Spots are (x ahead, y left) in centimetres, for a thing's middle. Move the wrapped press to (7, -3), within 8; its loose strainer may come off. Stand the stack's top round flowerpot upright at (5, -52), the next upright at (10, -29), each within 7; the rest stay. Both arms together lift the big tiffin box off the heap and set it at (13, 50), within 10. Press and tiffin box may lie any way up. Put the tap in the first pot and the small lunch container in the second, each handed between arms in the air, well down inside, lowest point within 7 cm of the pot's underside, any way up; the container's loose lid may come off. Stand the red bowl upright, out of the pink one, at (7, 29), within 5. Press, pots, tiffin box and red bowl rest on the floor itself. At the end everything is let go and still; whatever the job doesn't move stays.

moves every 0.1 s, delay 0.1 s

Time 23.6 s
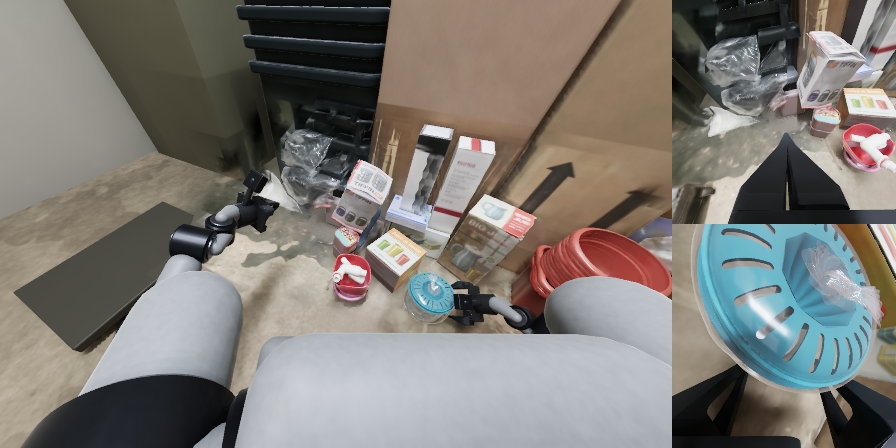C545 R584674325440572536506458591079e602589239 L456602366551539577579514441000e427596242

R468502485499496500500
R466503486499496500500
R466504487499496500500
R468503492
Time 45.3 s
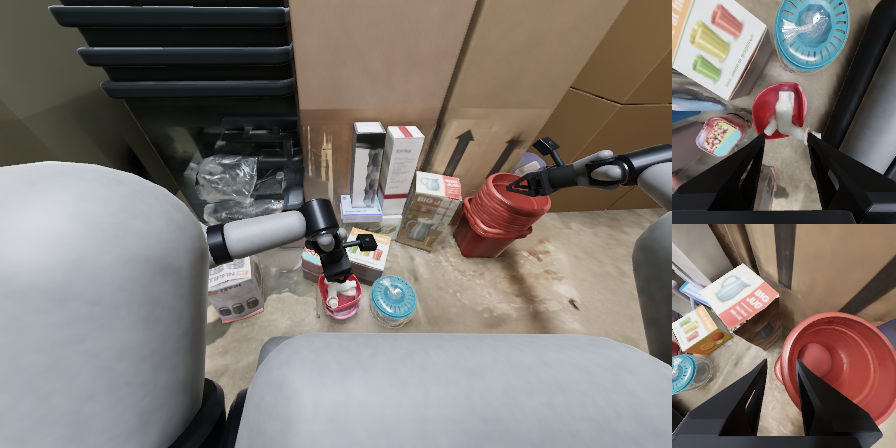C546 R634595383462570560587505549035e618544272 L505630329521598505525499403052e431558287

hold
hold
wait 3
R500509500 L503517501
R499518501 L505533502
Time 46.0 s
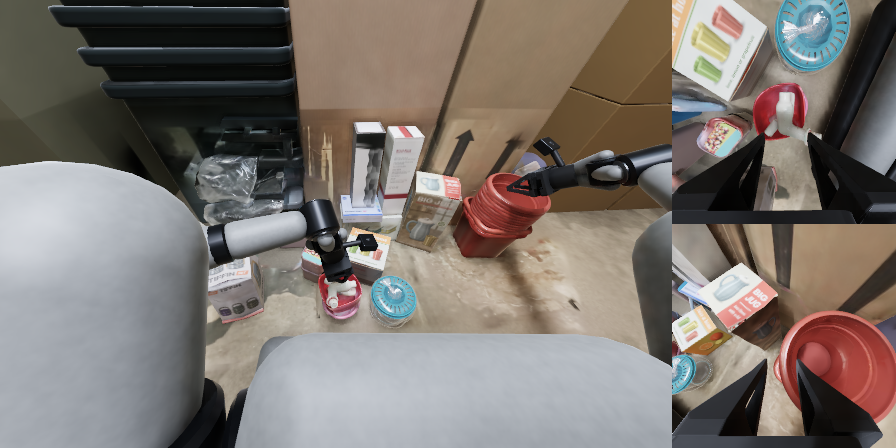C546 R634596383463571560587505549035e617545273 L506632330521598506524501403052e432560287

R498523501 L507544499499500499500
R497525501 L509546499
R498526500 L507537501
R498523500 L507527500
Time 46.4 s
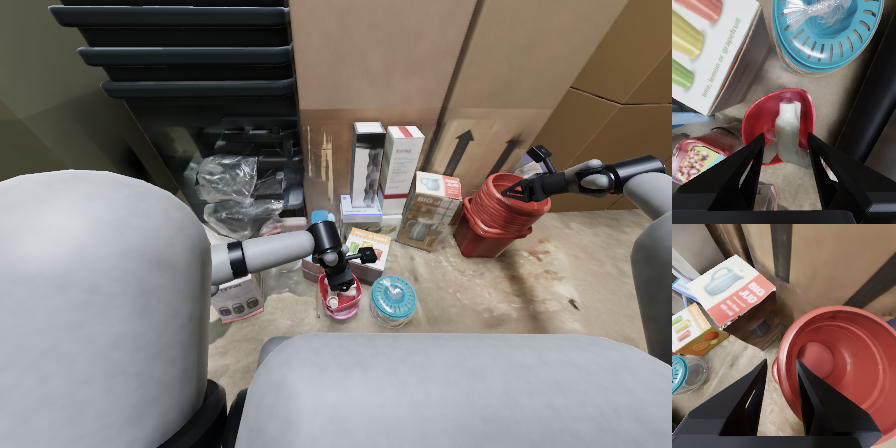C546 R634602384463570561587504548035e616548274 L508647330521598504524498403052e435566287

R498513500501500500465 L505512501501501500460
R499505500501500500465 L502504501501500500460
R500501500501500500480 L500501501500500500463
R499501500500500501486 L500501501500500500473
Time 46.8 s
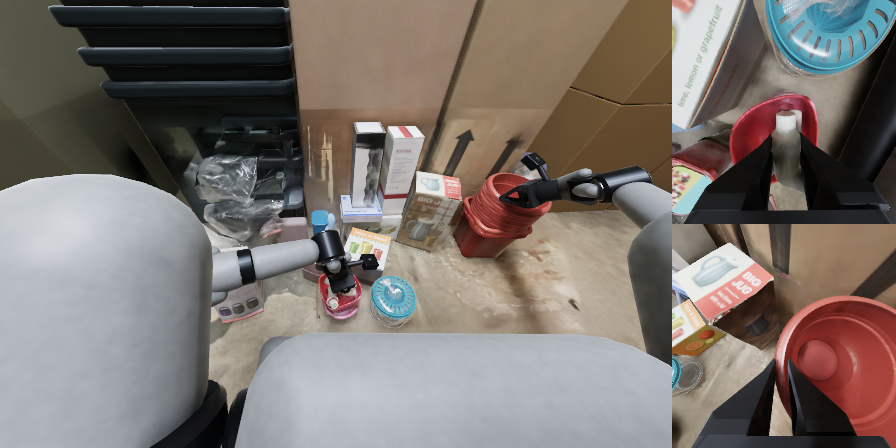C546 R634607384464570561588504548014e616550275 L510652330522598503523498403028e438569287

R499501500500500500486 L499500502501499500473
R499500500501500500486 L499500501501499500473
R501484498 L499493501
R503467497 L499487500
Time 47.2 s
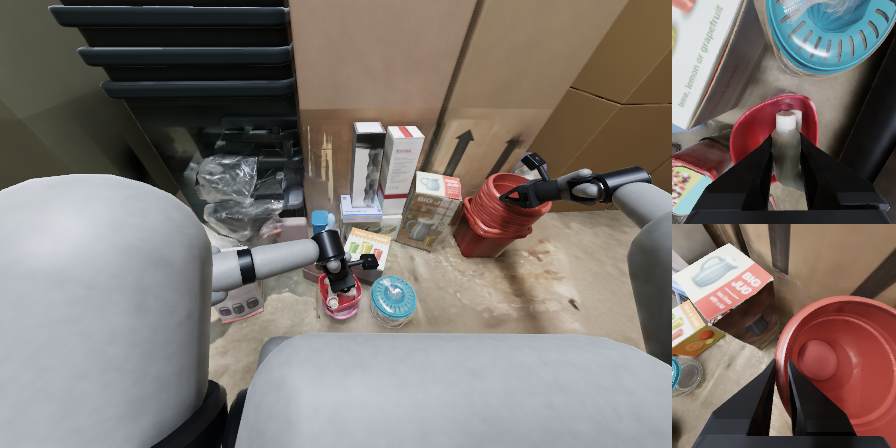C546 R634606384463570561588504548014e616549274 L510652330522598503523498403028e438569287

R507445495 L500480501
R509428496 L498477502
R508420497 L497477502
R508422497 L498477501
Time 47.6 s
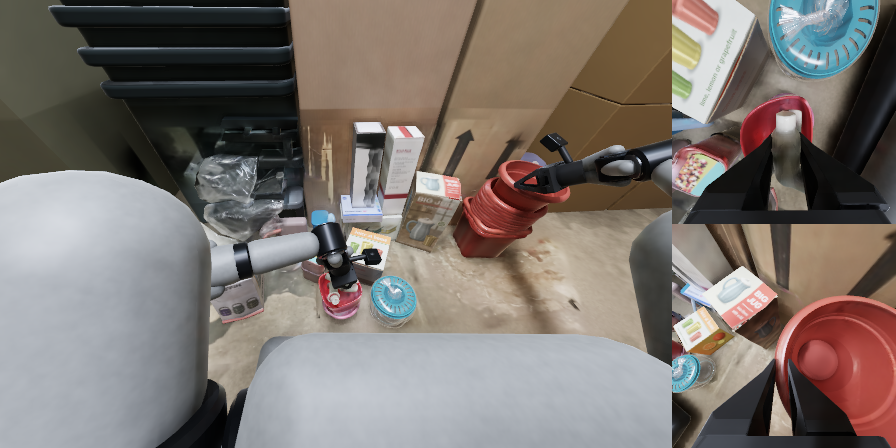C546 R636584381464571561588505547014e619539270 L511643330522597505522500403028e436566288

R506427492 L498478501
R506427489500501499490 L498478501
R504449479499505499490 L498482500
R502469473500508498490 L498486498
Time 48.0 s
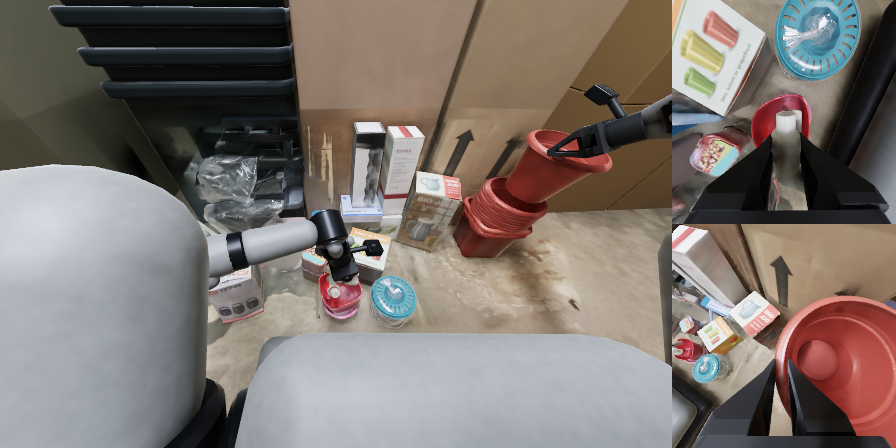C546 R638561377464571561589506546014e620527266 L510636331522597506523501403028e435562288

R504486466498510497490 L498489498
R508498463495511497490 L499488498e497487503
R504504448494515496490 L499486498e497486504
R502504435495519495490 L497485502
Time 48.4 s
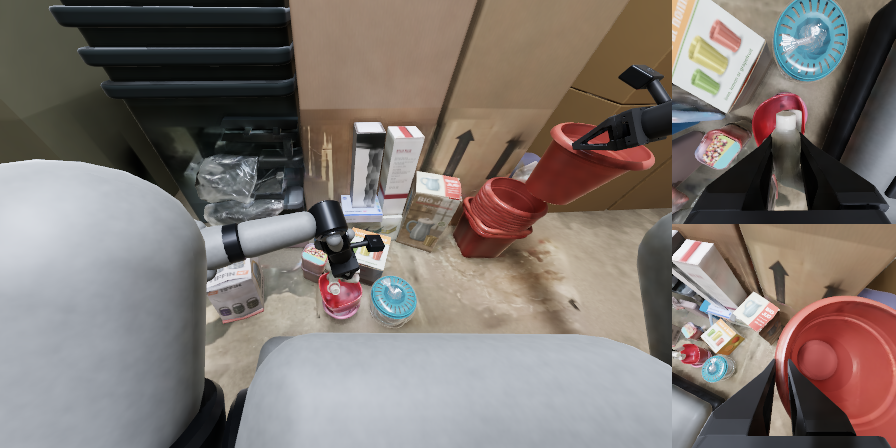C546 R637557361476574563595505530014e618509250 L510630331522597505523499403028e434559289

R502518437496518495490 L498492499
R503523452500516494490 L498497499
R496544472500509497490 L498499499
R492559486499504500490 L498499499
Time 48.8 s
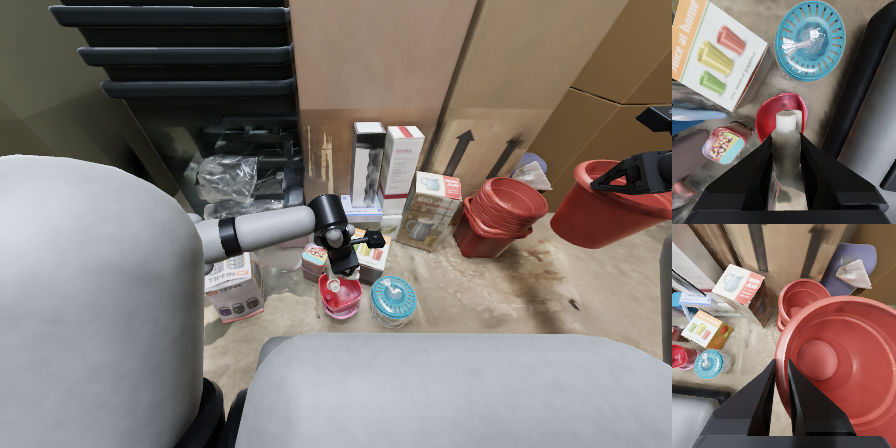C546 R637570340495578563600500508014e612497238 L510629330522597505523500403028e434557290

R492565497 L498499499
R489570498 L499499499e499492502
R489572499 Le500491503
R492570499
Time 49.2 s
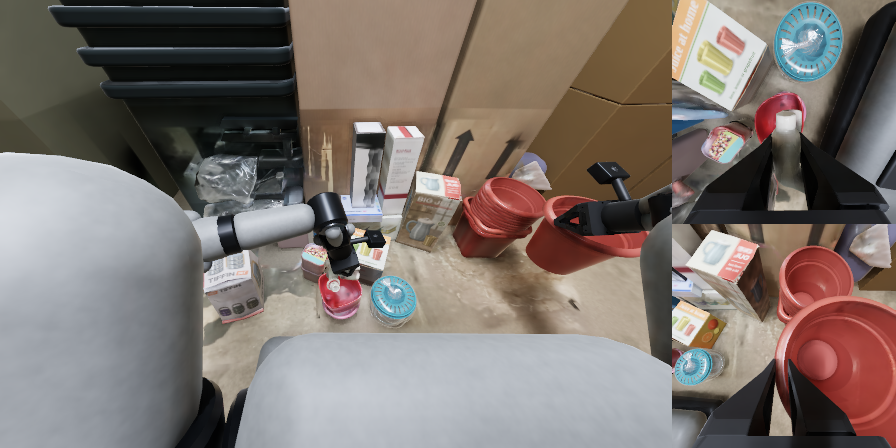C546 R633596340495577563600501508014e616506244 L510628330522597505523499403028e434556290

R495570498 L499502500
R493571498 L500502499
R492570497
R492567497
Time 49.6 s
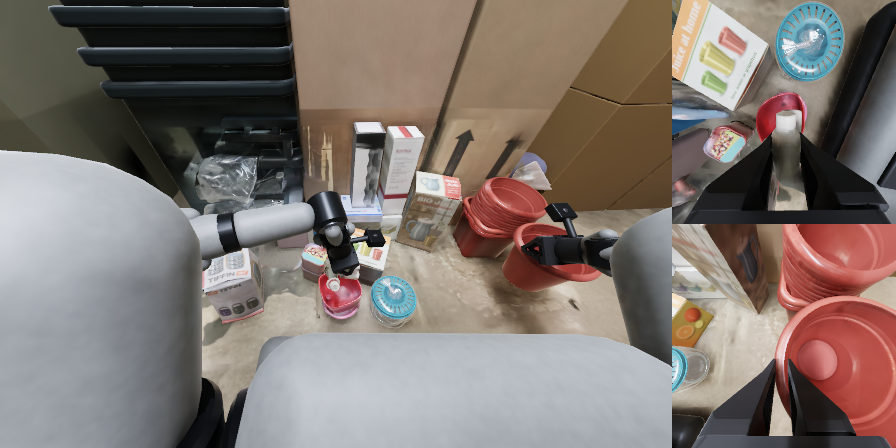C546 R632620340495577563600500507014e621519251 L510628330522597505523500403028e434555290

R494551498
R496534501 Le500492502
R499523502 Le501492503
R503517505
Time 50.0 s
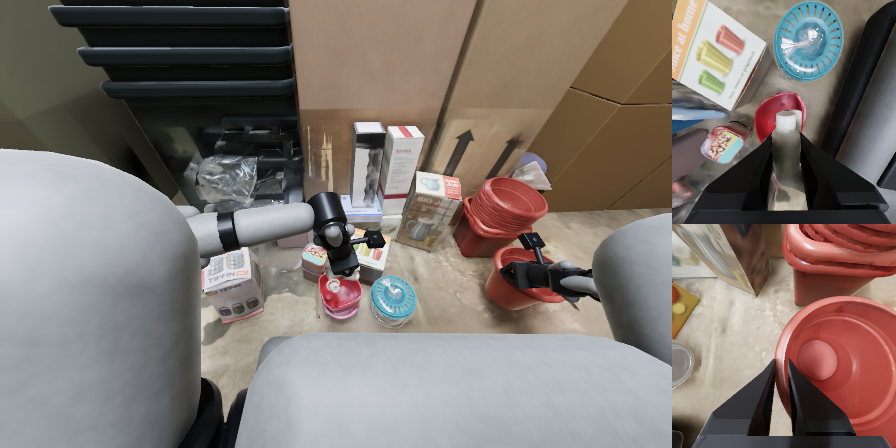C546 R629641338494579561600502507014e622535256 L510628330522598504523499403028e434554291

R502510503501500499520
R500505501500499500520
R500502499500499500517
hold
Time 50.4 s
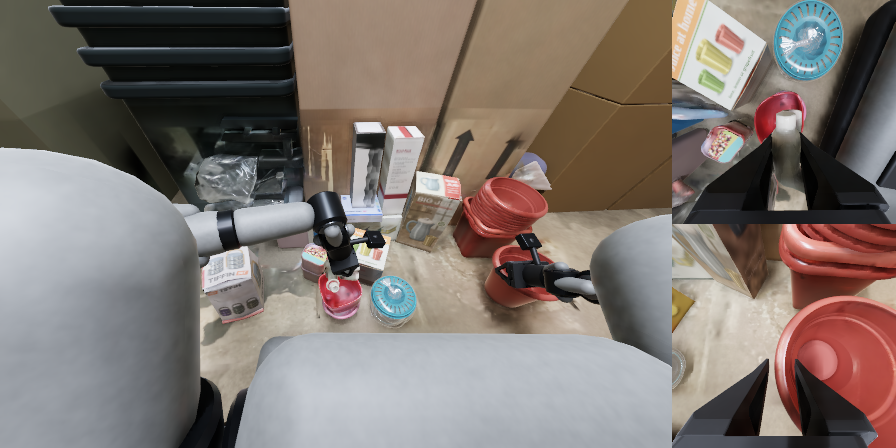C546 R630642340495578563600501507033e622537256 L510628330522598505523499403028e434553291

hold
hold
hold
hold
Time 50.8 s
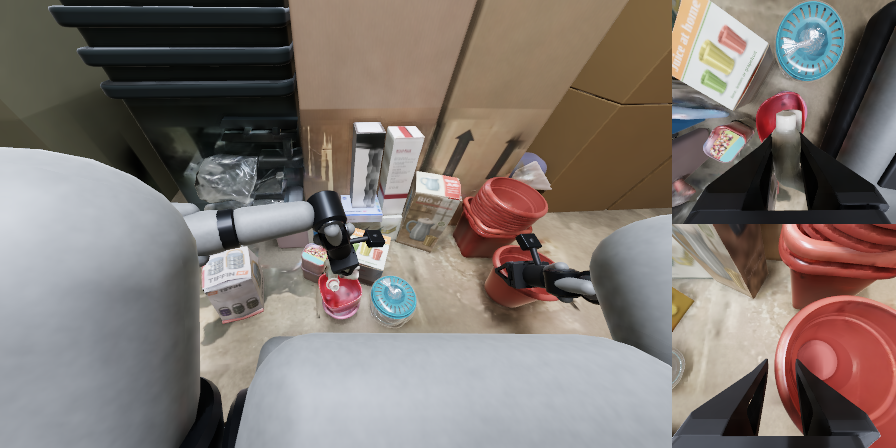C546 R630643340495578563600501508033e622535256 L510628330522597505523499403028e434554291

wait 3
R499483500 L508498509500496492490
R498464500 L516496519500492485490
R477456503501491497500 L519495528501488480490
R460455509503482495500 L522497528500487477490
R441472508503476494500 L525498529498485476490
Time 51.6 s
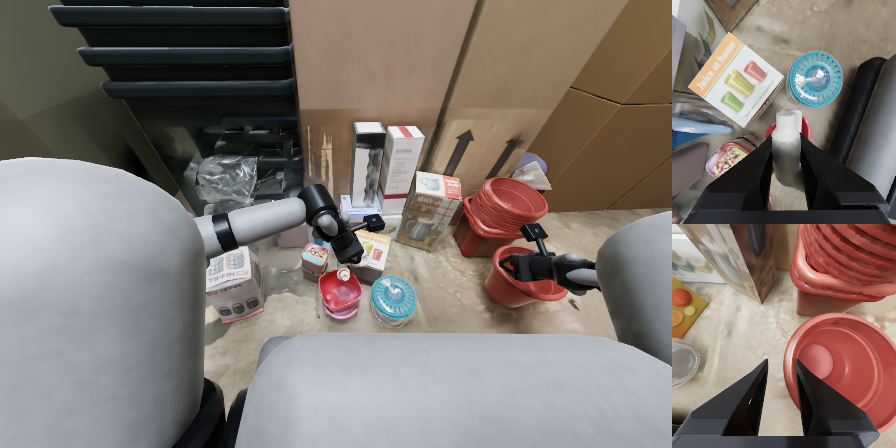C546 R622628341489577563598497521033e622528254 L519624341547587511535493407028e434561289

R434486506502474493500 L527499530497484476490
R431489505502475493500 L536499530496484477490
R430486508503476494500 L541499529495483477490
R430480509505477493507 L545499530493481479490
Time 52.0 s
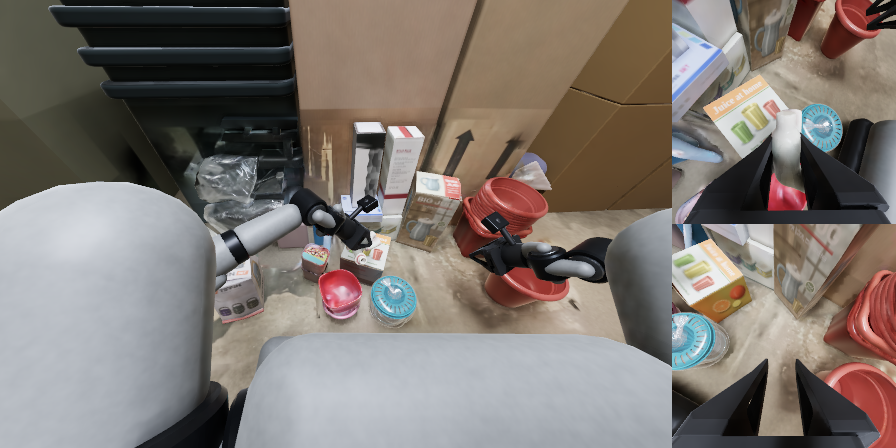C546 R595623343474577559583486554033e622526254 L530623356568570522553475419028e441574287

R432477509506479493507 L547501530491481480490
R433470510507482492510 L551501529488481482490
R436467509508484492507 L551502528486480484490
R448469508508488494506 L544500521489485488490
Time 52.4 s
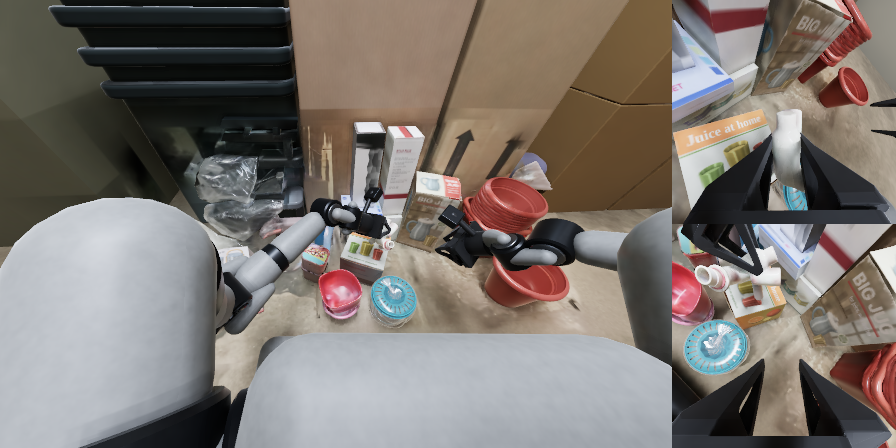C546 R572616345468576556565475572043e622529257 L545625367574559533564453439028e456585288

R462475507506492495500 L535499514491490491490
R482486505503497497500 L517498508495494495490e524507500
R491491503 L506497503499498497490e511506497
R499496502
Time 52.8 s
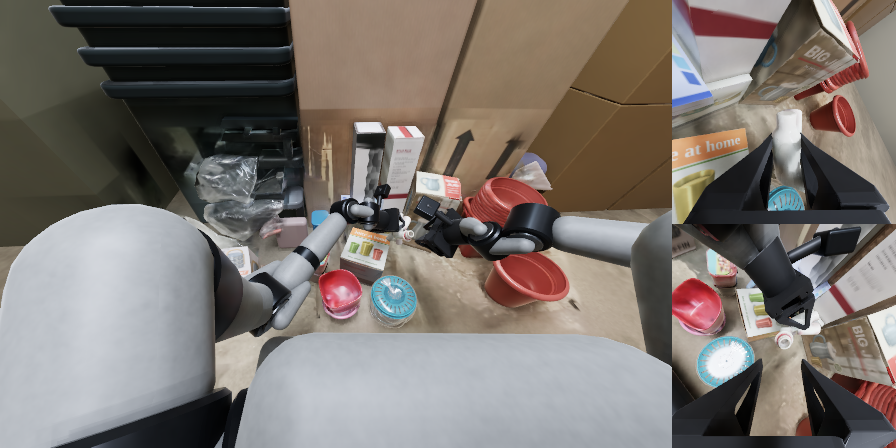C546 R560609347466575557556468576047e621531260 L556626372575555537566440454028e470588289

R499496501
R499496501
R499496501
R499497501
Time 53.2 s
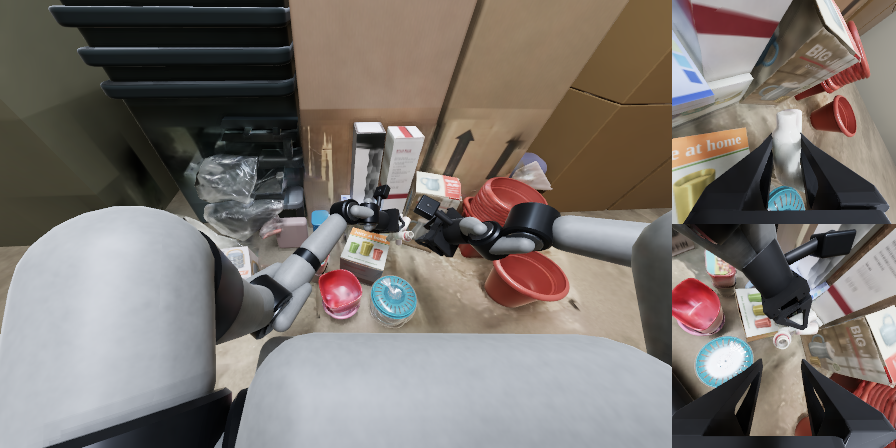C546 R560609347467575558556467576047e621531260 L555626373575555537566441454028e471589289

hold
hold
hold
hold
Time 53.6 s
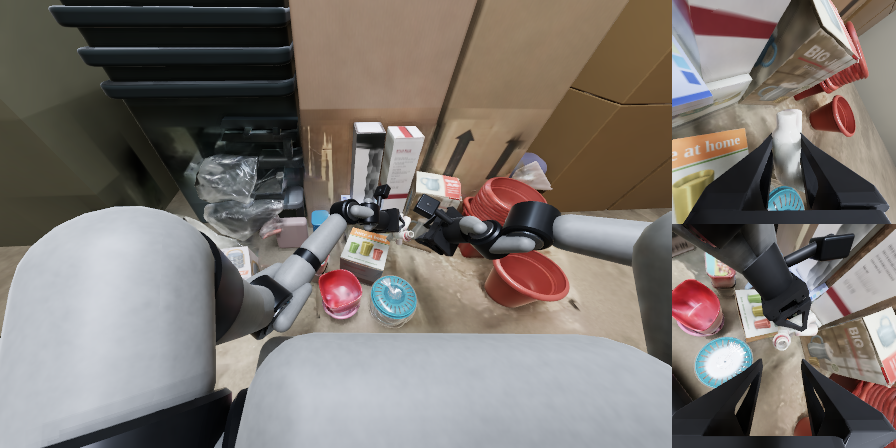C546 R560608347467574558556466575047e621533261 L556626372575554537565440454028e471589289

hold
R497509506
R494517512
R492524516
R493528514
R492527512
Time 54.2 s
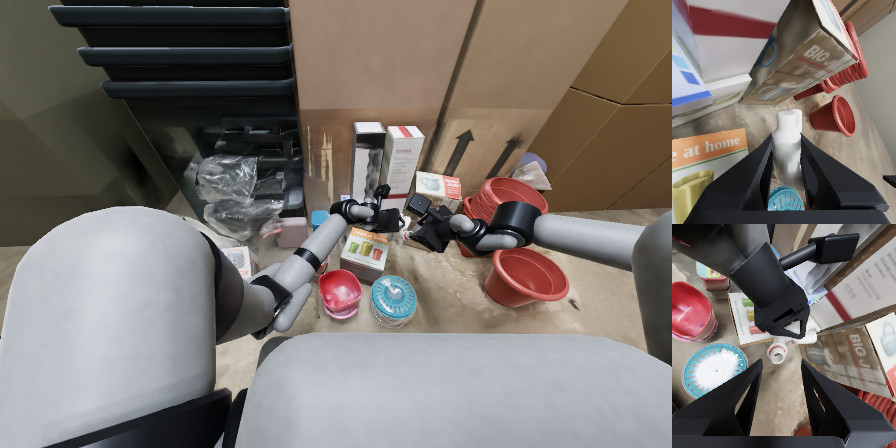C546 R557613353467573559557465575047e620539264 L556626372575554537565440454028e471589289

R493524511
R496516506499499500460
R499509501499499499460 Le504503498
R501505499500500499468 Le504503498
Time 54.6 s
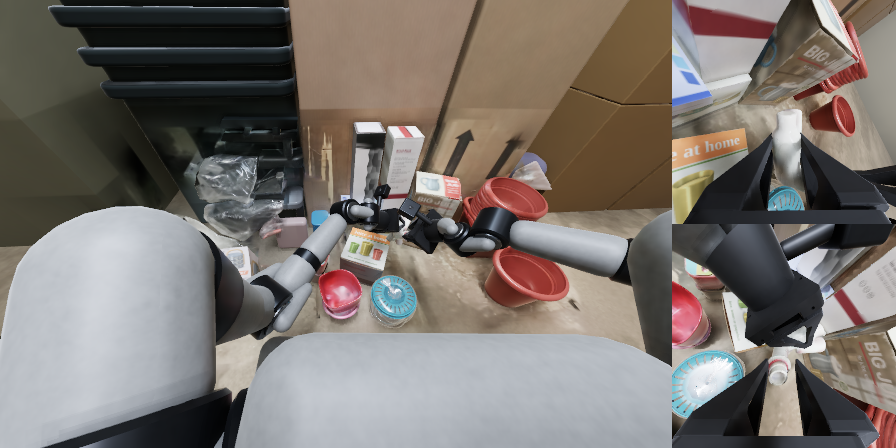C546 R554618356466574558556466576020e618546268 L555625373575554537566441454028e471589289

R503504500500500499481 L501502499
R503504500500500499481 L501502499
R503504500500500499481
R503504500 L501500500500500500519
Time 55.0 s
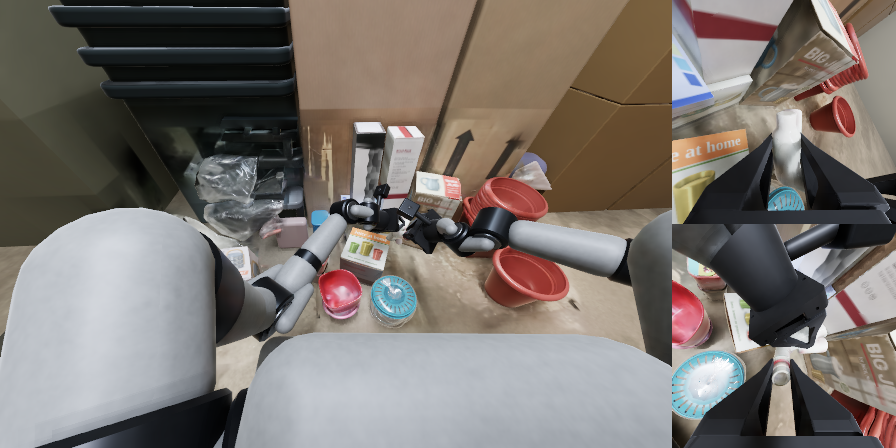C546 R554618356466574558556466576020e618546268 L555625373575554537566441454028e471590288

R503504499 L501501499500500500519
R502504499 L500501499499500500517
R498501499
hold
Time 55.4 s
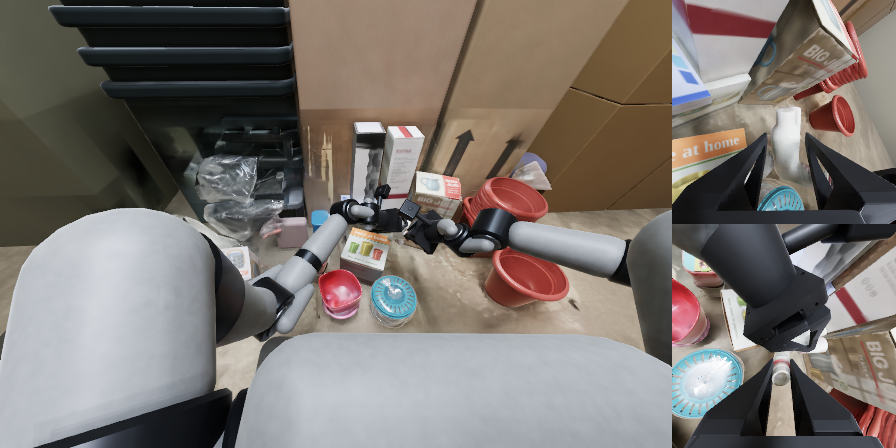C546 R555619357467574559556465575020e618546267 L556626372576554536565440454046e471590288

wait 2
R506496496 L486491494
R513492493499501500490 L473481487501500500500
R528484491495505498490 L455476478508503500500
R534477492492508498490 L445480470513505500500
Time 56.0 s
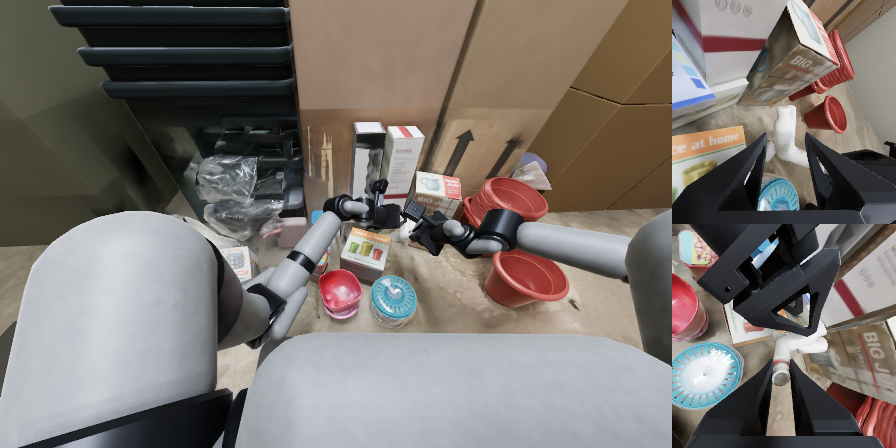C546 R560619353469577556558469575020e619540265 L548615368577550539563442448046e463592282

R543467496490511496490 L443482465515507500500e438505458
R547464496489513495490 L444481465516508499500e438496455
R546465494488513495490 L444481466518510500500
R546467493488513495490 L442485466518511502500
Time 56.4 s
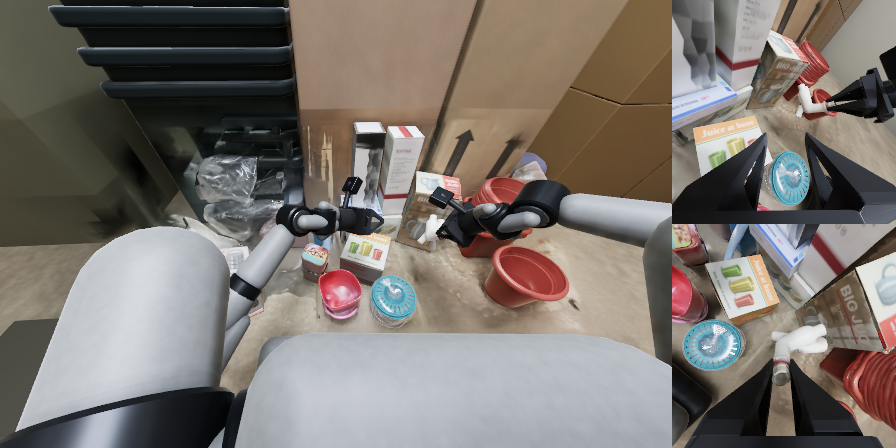C546 R576609350481586547568476570020e620529261 L529605356583538540555453431046e442592269

R548471494489515496490 L439498474517516508509
R554476494488516496490 L438510479516521513509
R554483493489516497490 L441525494513523518516
R554487494490517497490 L449536503509524521512
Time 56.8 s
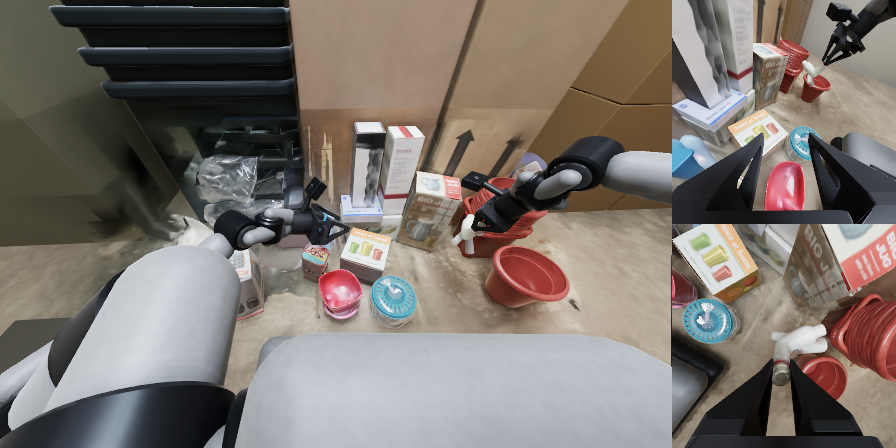C546 R596600346495594533580484558019e620521259 L505602348588538528538479410056e421578258

R554496493490517499490 L457540513507524522518
R553500494492517500490 L463537521507524523513
R549507494493516500490 L468537526506523523519
R549511494493516500490 L472536527506523522513
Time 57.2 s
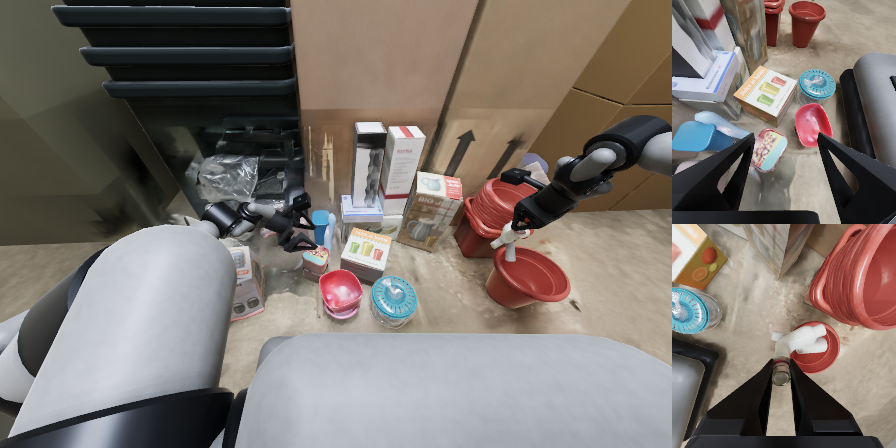C546 R622598343505598520592488536019e620520260 L484623354574567501504497400082e421571269

R548514494493516500490 L472536528506523522507
R546515493493516501490 L473538527505523522500
R533511496495512501490 L480530522504519518500
R523509497496508501490 L487523518504515514500
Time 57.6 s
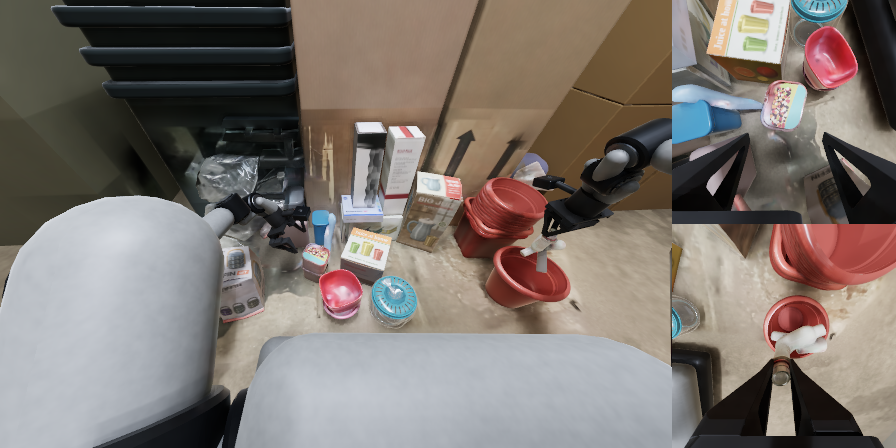C546 R642602340509599509598490516019e620525263 L471640364548587488475500403089e431571282

R508505500498503501490 L495511510502509507500
R501501502 L501502503500503502500e505494508
R498499502 Le499495503
R498499502 L499498502
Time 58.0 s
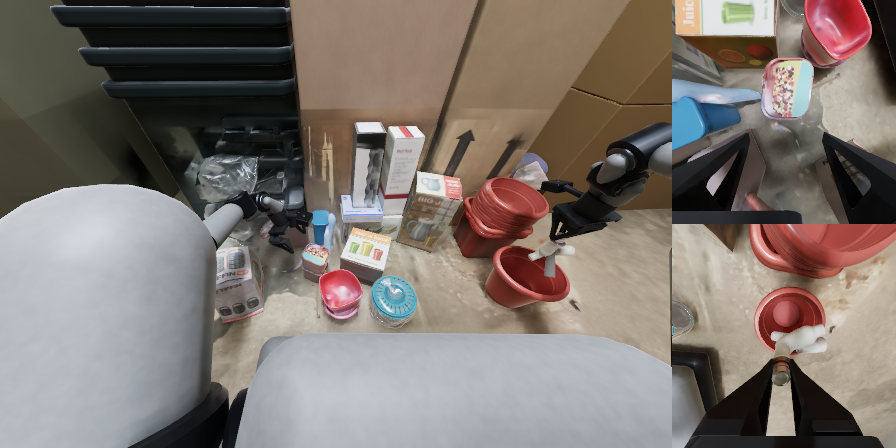C546 R644604340508599507599491514019e620527265 L471643366540590485466499406089e436570288

R499499502 L499498502
R499499502 L499499502
R499499502
hold
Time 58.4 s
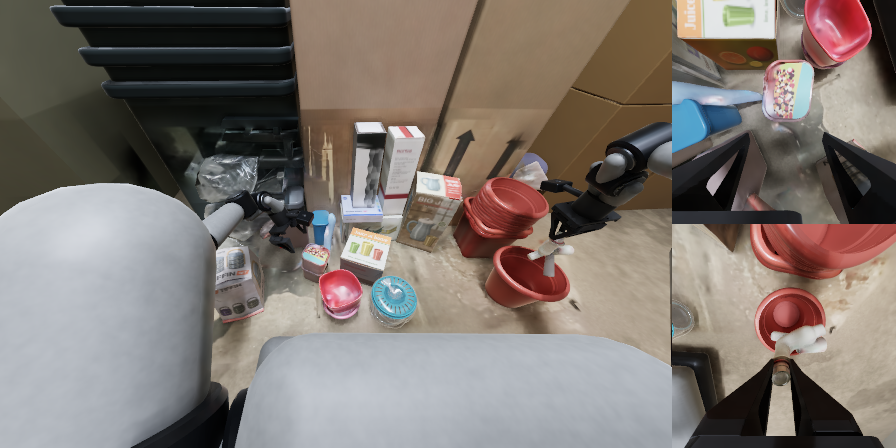C546 R644604340508599507599491514019e620527265 L471642367541590486467500406089e436570288

hold
hold
hold
hold
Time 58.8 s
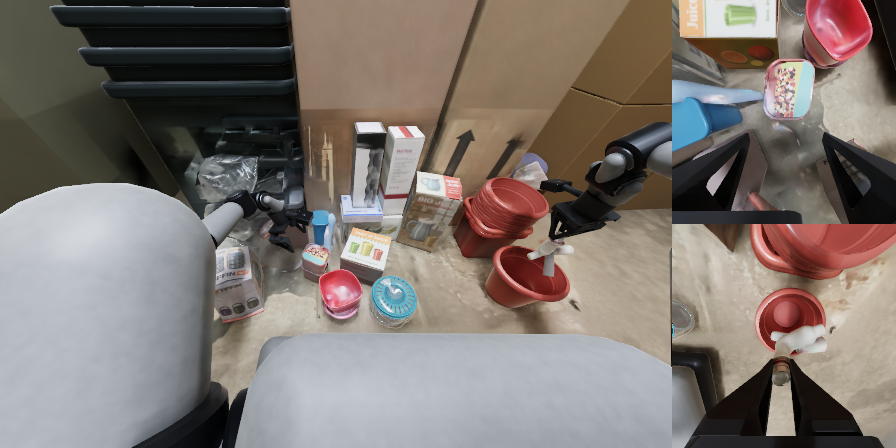C546 R644604340508599507599491514019e620528266 L471642367541590486467500406089e436570288

hold
R500515499
R500530499501500500490
R500546498502500500490
R498553497
R499553497501499500490
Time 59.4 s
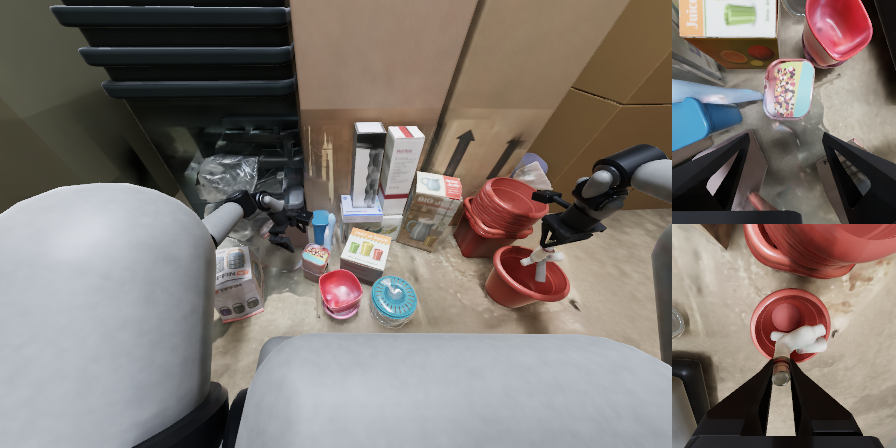C546 R644615340509599509599490514019e620533266 L471642367541590486467500406089e436570288

R499552499
R499548499501499500490
R500544499
R500533500
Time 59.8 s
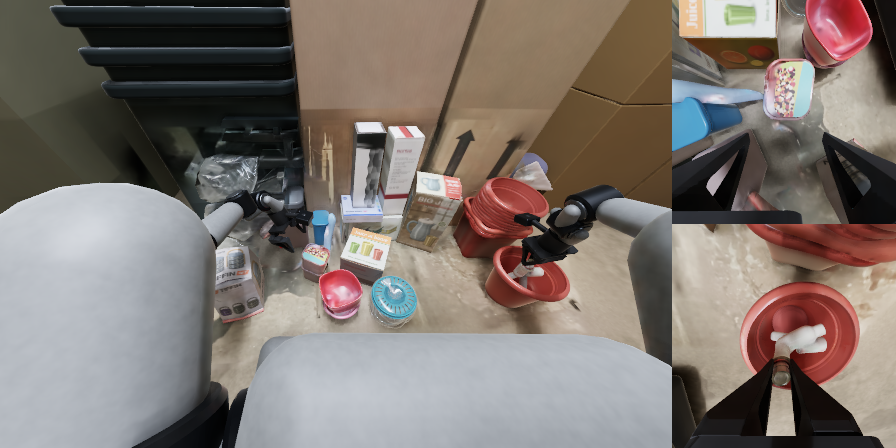C546 R644637340508599510598490515019e619544269 L471642367541590486467500406089e436570288

R499526500
R500521502
R501521502
R500521500
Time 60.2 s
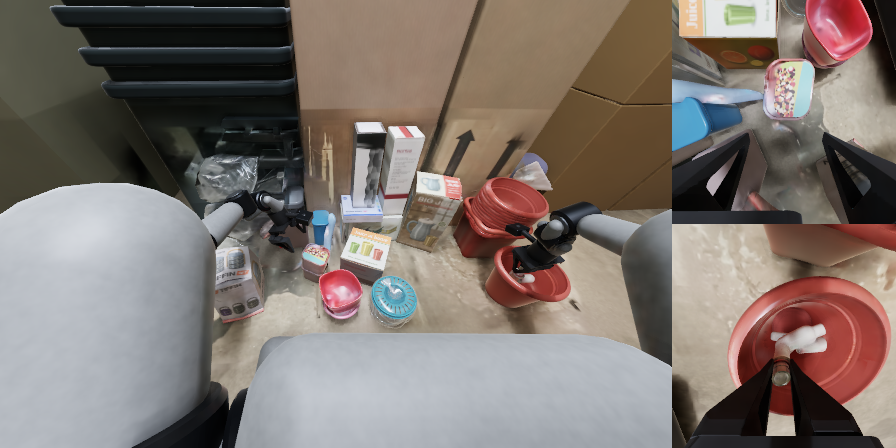C546 R644645340509599510598489515019e617550271 L471642367541590486467500406089e436570288

R499521499
R499514499501500500517
R500506499501500500517
R501502499501500500515
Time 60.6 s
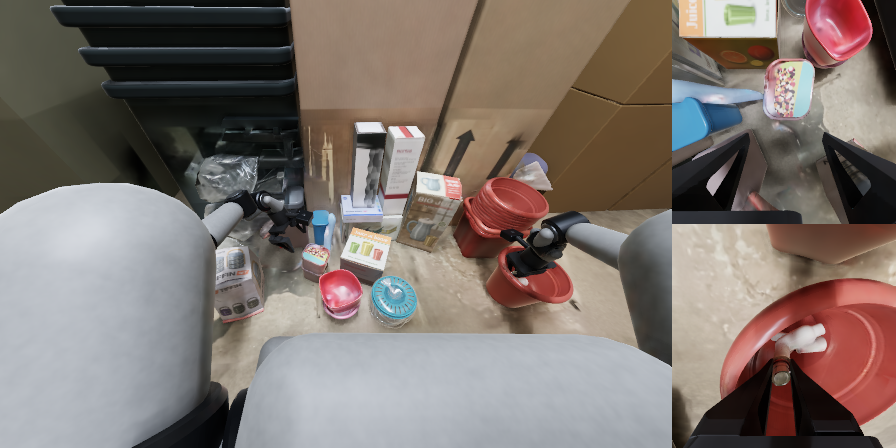C546 R643651340509599510598490515033e616554272 L471642367541590486467500406089e436570288

hold
hold
hold
hold
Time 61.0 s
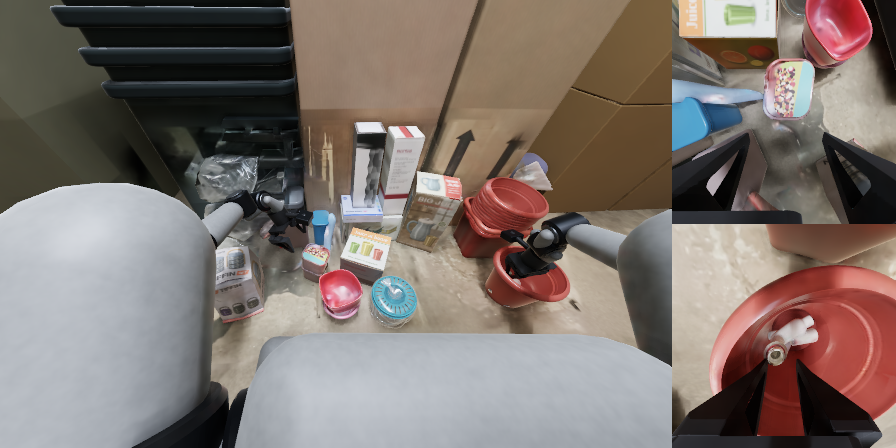C546 R644651340509599511598489515035e616554271 L471642367541590486467500406089e436570288

hold
hold
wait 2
R499486500
R499471500
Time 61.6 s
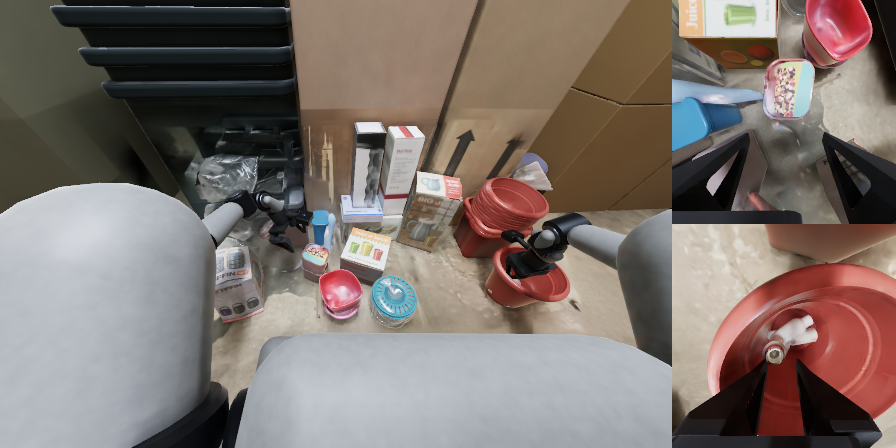C546 R643650340508599512598490515035e617551270 L471642367541590486467500406089e436570288

R502453501500499499500
R503441504501499499500
R497441521508495503500
R492449533513491506500
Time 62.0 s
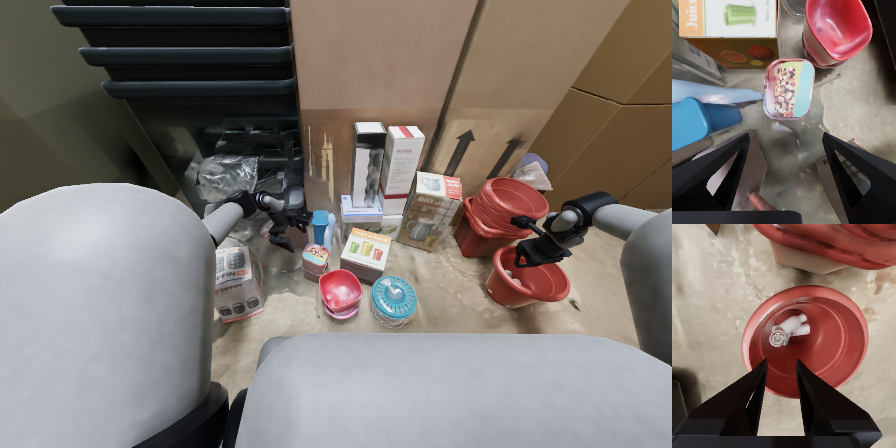C546 R642633342507599514598491517035e619543267 L471642367541590486467500406089e436570288

R485459542517488510500
R483463547519486511500
R486463549520487511500
R490463549519489510500
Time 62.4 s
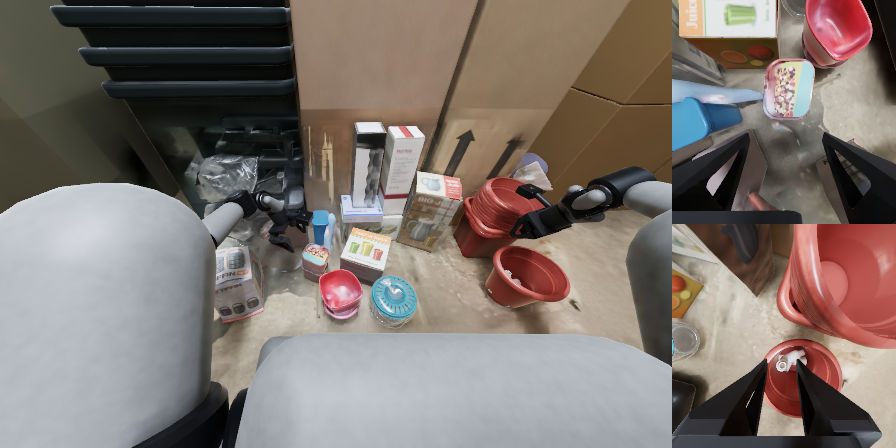C546 R635614362485590541594500535035e620537266 L471642367541590486467500406089e436570288

R496466548518491510500
R492469549518490512500
R494477539514493510500
R495484528509496507500
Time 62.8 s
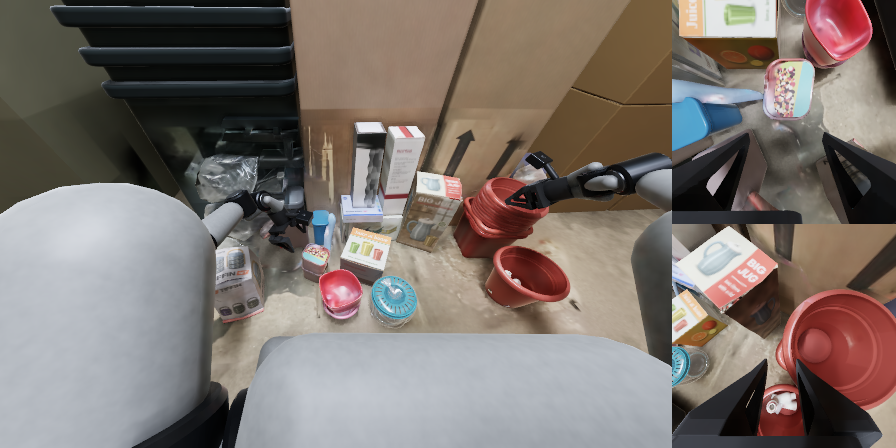C546 R634602378469576557589503545035e619540270 L471642367541590486467500406089e436570288

R495492515504497504500
R497496507
R499498502
hold
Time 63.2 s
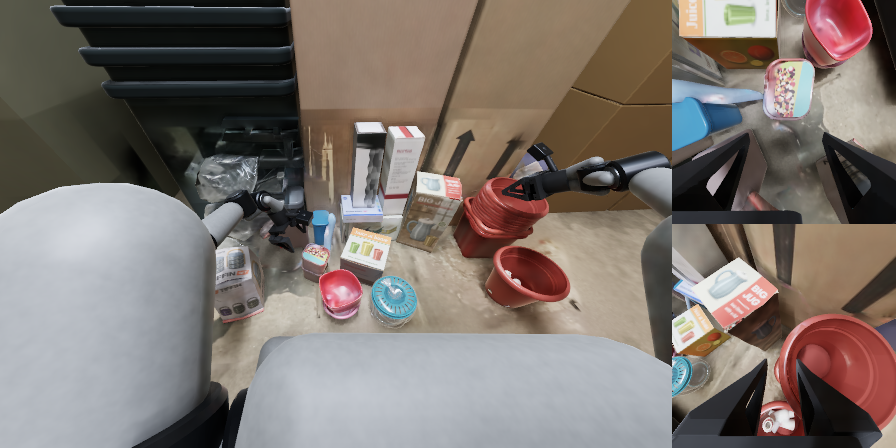C546 R633599383463571560588505548035e617543274 L471642367541590486467500406089e436570288

R500498501
R500498501
hold
hold
hold
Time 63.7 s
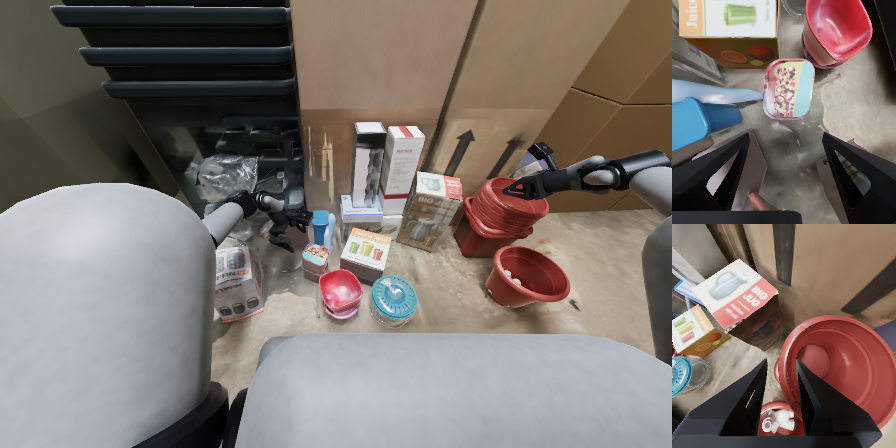C546 R633599384463571561588504548035e617543274 L471642367541590486467500406089e436570288

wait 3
R500510499 L507514497500501498500
R500518498 L514528493499501497500
R500524497 L521538490498501496500
R500529495 L524540490498502496500
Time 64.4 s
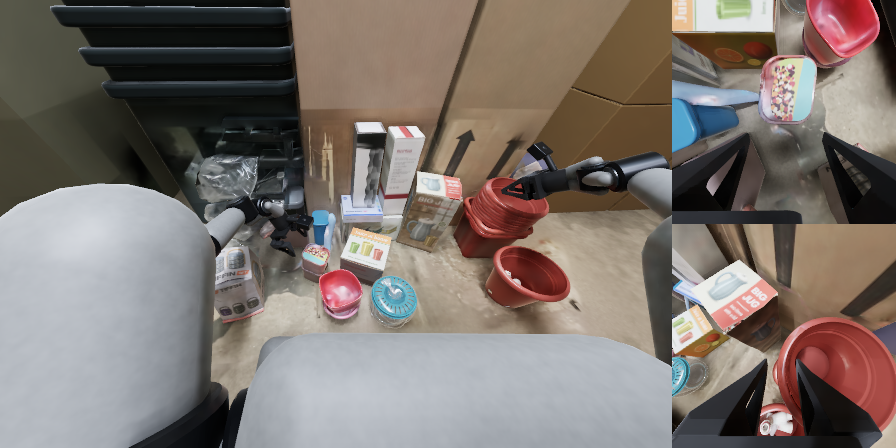C546 R633600384463570561587503549035e617544274 L473649365543589485466500406089e438572289

R500530495 L520532494
R500526496 L516522497
R501515498500501500465 L510510500501500499460
R501507498500501500465 L505503501501500499460
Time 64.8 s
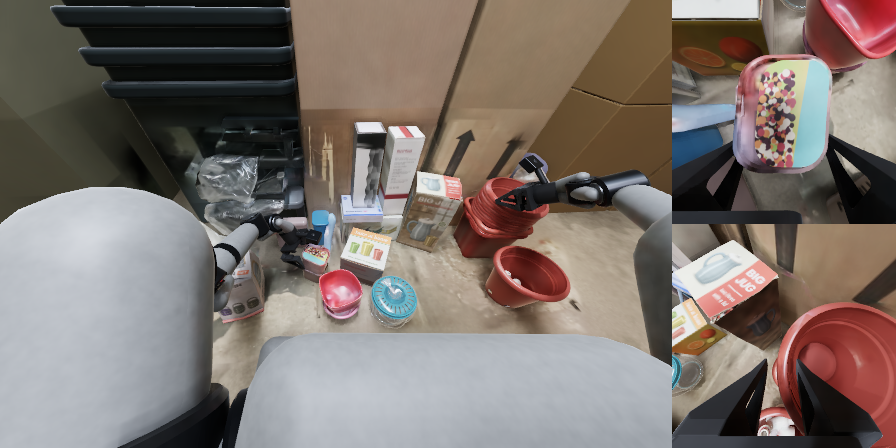C546 R633609383463570561587504549020e616548275 L479660362545587483465500406075e445576291

R501503499500501500480 L501502501501500500460
R500503498500500500487 L501502501500500500460
R501504498499500500487 L500502501500500500460
R501504498499500500487
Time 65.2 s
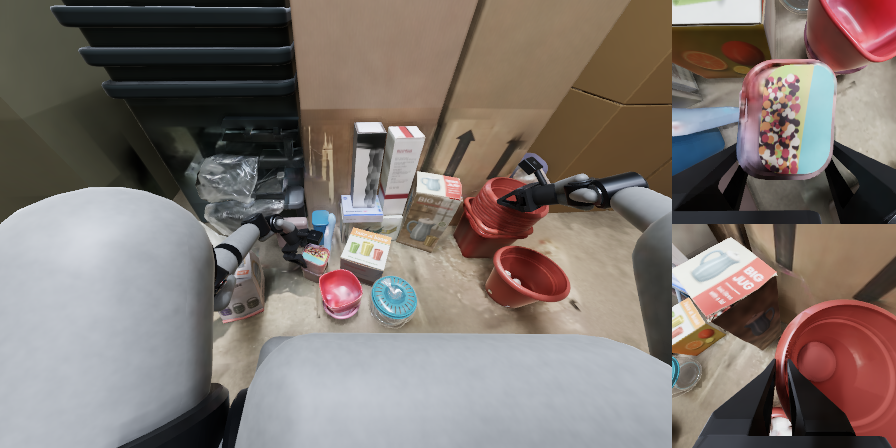C546 R633609383463570561587504548014e616548274 L479660363546587483465500406075e445577291

R502485497 L501492500
R504467496 L500483501
R507445494 L500475500
R508431495 L497473501
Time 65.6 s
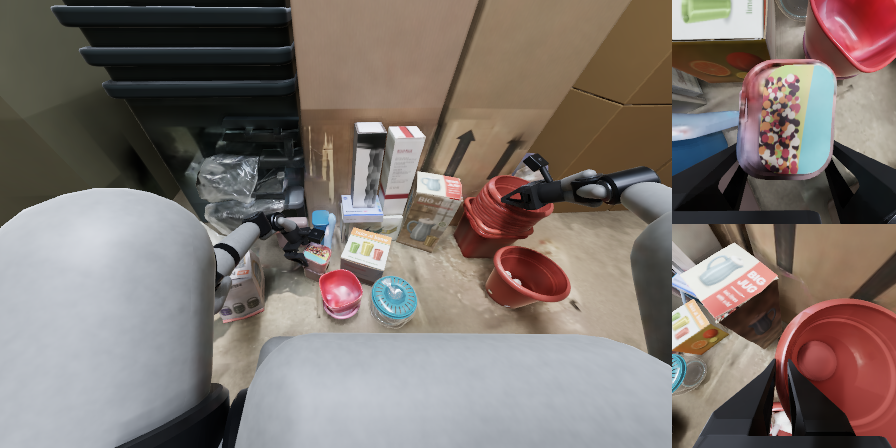C546 R634601381463571560588506548014e618543272 L481655363546587484465501406075e442575289

R508424495 L497474500e482485496
R507425495 L499474499e484483498
R503426493501498499490 L497470503
R499425491502497499490 L497469505
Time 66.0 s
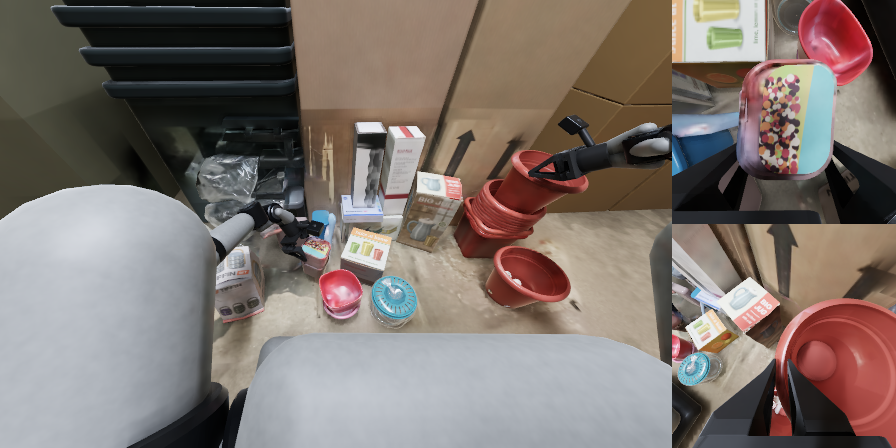C546 R637574378463572559587505548014e620529266 L480646362546587483465500406075e436571287

R480442474501487498490 L498470502
R464461458500479497490 L500472500
R455484447498474495490 L500472499
R456499443497474495490 L499471500
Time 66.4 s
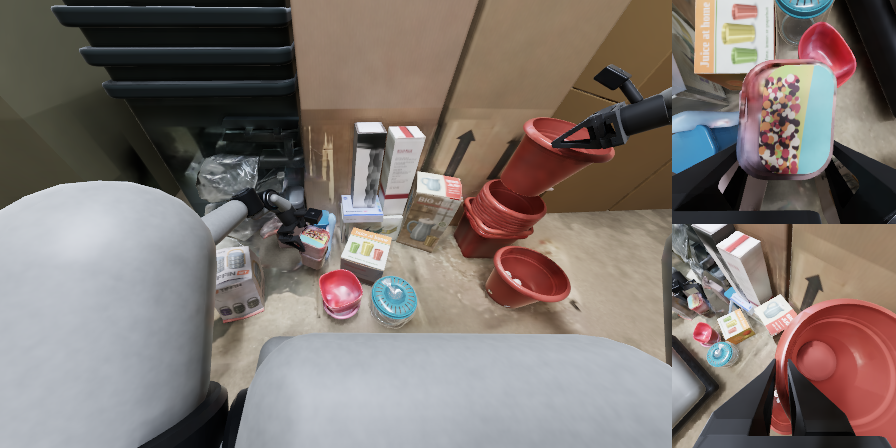C546 R623554365451572550572500570014e619514256 L480635362546587484465501406075e432565287

R454506443496474495490 L499474501e491480501
R454504445498474495490 L499478501e493480502
R457517452499476496490 L499485503
R462529459499480496490 L499492504
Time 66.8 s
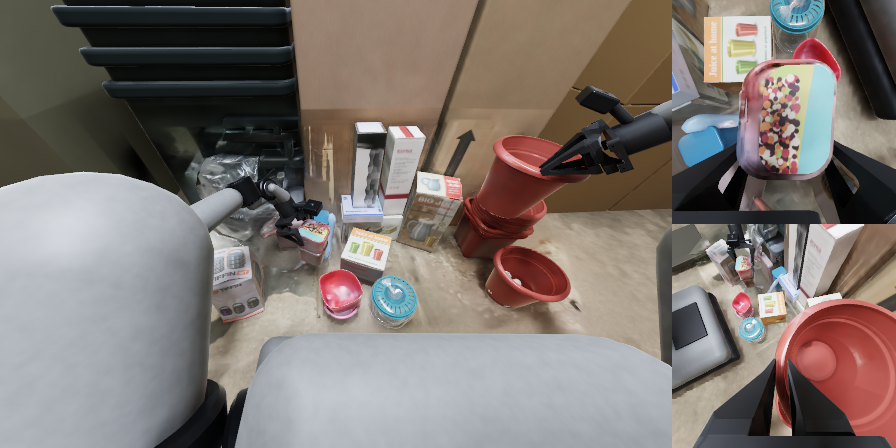C546 R606560345442576528545501590014e616503245 L480628361545587482464499407075e429560287

R473550471498488498490 L502497502
R481560483500493499490 L502497502
R489568490 L503497501
R489571494 L503497501e500493502
